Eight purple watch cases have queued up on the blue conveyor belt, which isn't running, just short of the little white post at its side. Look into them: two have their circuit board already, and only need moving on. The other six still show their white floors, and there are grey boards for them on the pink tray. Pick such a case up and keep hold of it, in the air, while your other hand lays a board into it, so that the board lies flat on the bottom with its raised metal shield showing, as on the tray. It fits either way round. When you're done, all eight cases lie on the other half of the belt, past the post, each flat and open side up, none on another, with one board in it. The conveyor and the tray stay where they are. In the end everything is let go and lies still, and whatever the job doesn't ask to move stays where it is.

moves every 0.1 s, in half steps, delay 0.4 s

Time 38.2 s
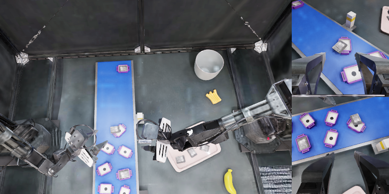C568 R495725301429570510517503598035 L456730308562552559429505570052

R425538545499472508500 L491504509
R429536543500468502500 L496502506
R433536539500474500500 L498502502
R452526529500482494500
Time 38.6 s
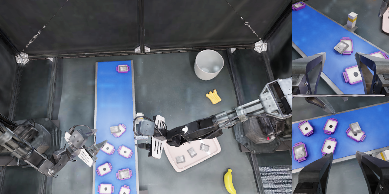C568 R487727305423564507513504599041 L455731309561551560429503570052

R454524523501484490500
R465522520507486488500
R460534529513486485500
R453542537515490485500
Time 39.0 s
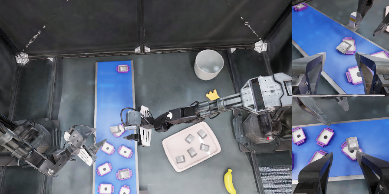C568 R475732313421561494497506600041 L455731310561550561428502570052

R468528528513492493500
R483514517508496499500
R491504507
R494502506
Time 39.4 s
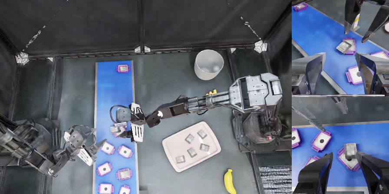C568 R469736315426566489491507599041 L455731310561550561428502570052

R496502504
R494500504
R496500504
R498500504
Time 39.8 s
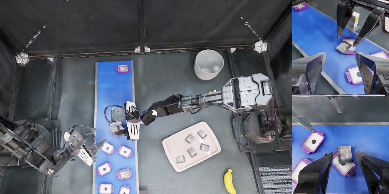C568 R466738317428568490489503599041 L455731310561550561428502570052

R498500504
hold
hold
hold
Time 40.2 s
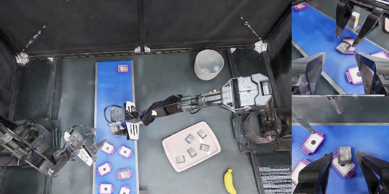C568 R466739318427568490489503599041 L455731310561550561428502570052

hold
R500510498500496500496
R500524496
R502524498
R504520500
R506514500
R506512498
R508512499
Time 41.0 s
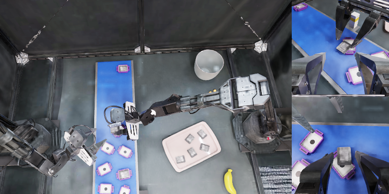C568 R465740318427568489487502599038 L455731310561550561428502570052

R508510501
R508510499
R506510498
R504506500
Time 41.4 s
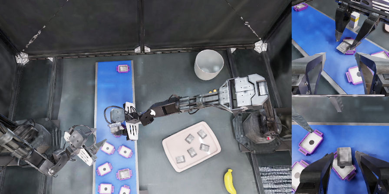C568 R465741318427567489488503599038 L455731310561550561428502570052

R504504500
hold
hold
hold
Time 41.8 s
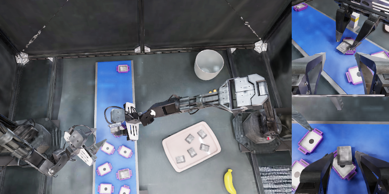C568 R465742318427568489488503599038 L455731310561550561428502570052

hold
R500498502500498500494
R500498502500498500494
hold
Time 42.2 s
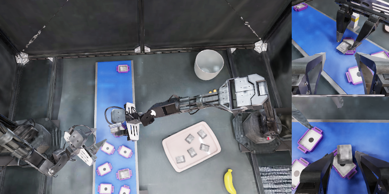C568 R466742318428568489488503599038 L455731310561550561428502570052

hold
hold
hold
R498500498500500500490
R498498500502500500490
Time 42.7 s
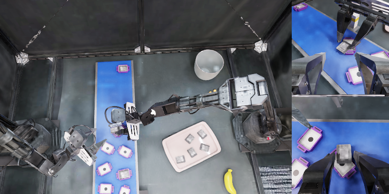C568 R466742318428568488487503599032 L455731310561550561428502570052

R498498500502500500494
R498498498500500500495
R498498498500500500495
R498498498500500500505
hold
R498472498
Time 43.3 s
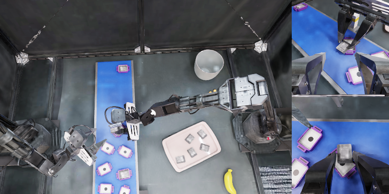C568 R466743318428568489487503599028 L455731310561550561428502570052

R498448498
R498416500495502514500
R498390498492502526500
R517406491492512528500
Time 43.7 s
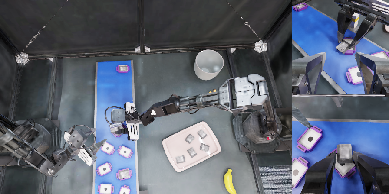C568 R466743318428569489487503599028 L455731310561550561428502570052

R535432484494518524500
R548462475497522514500 L520504507
R555478462500524506500 L541508515
R553490464502522502500 L565518523498498502500
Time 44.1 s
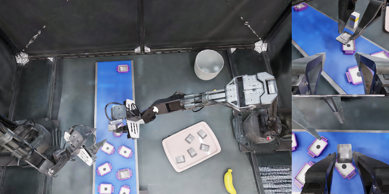C568 R466730317423563488488504599028 L455731310561550561428502570052

R542496473502514496500 L549514517
R546500475503516490500 L555518518
R556502470497520484500 L545526511
R569504459493524479500 L537534511
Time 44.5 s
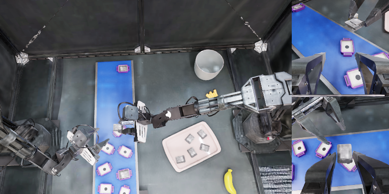C568 R473723314417555498501504600028 L458733311561551561429501570052

R569504453491518479500 L520522507
R569506455491512479500 L512506503
R546504473495506486500 L508498503
R525504486496502494500 L506496502
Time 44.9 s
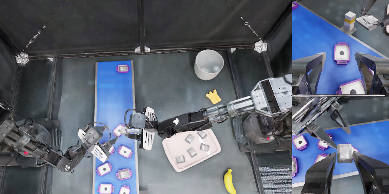C568 R481723310420560509511500599028 L466737314560552561428501570052

R510504495 L506496502
R506506496 L506496502
R504502496 L506496502
R504502496 L504498502
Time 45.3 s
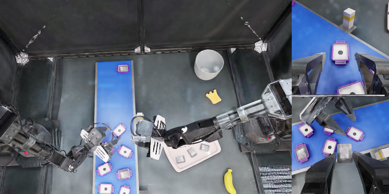C568 R490723303427568512519503598028 L467740314560552561429500570052

R504502496 L502498500
R504502496
R502502496
hold
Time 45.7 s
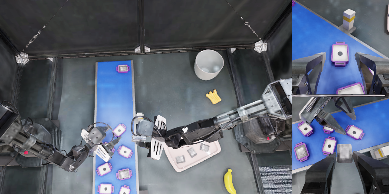C568 R490723304428568512519503598028 L468739315560552561428501570052

hold
hold
hold
L502510504
